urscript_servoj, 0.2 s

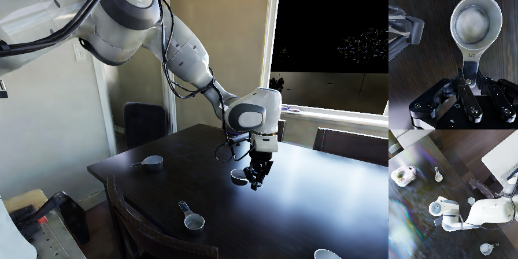R joints 7 60 -30 -86 39 135 65, 654 -215 56, 0 1 -100, 97 -25 -1, 26. Camera 69 -423 478, 71 62 -33, 65 -76 -1
servoj([0.1272, 1.0497, -0.5308, -1.5080, 0.6857, 2.3640, 1.1267])
rq_move(180)

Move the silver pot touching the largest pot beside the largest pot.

servoj([0.1833, 0.9851, -0.5402, -1.6089, 0.6875, 2.4016, 1.1069])
rq_move(255)
